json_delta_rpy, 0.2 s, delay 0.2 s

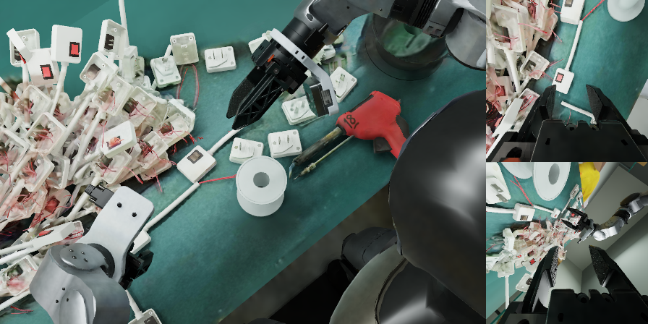R 289 5 152, -10 91 -40, -60 27 76, 46. L 265 195 51, 18 -37 -91, -94 -35 -5, 46. Camera 63 165 770, 27 -20 -94, -62 -78 -1

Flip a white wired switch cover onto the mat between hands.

{"left": {"position": {"x": 2.5, "y": -1.5, "z": -0.8}, "rotation": {"roll": 0.8, "pitch": 0.8, "yaw": -2.8}, "grip": 0.57}}
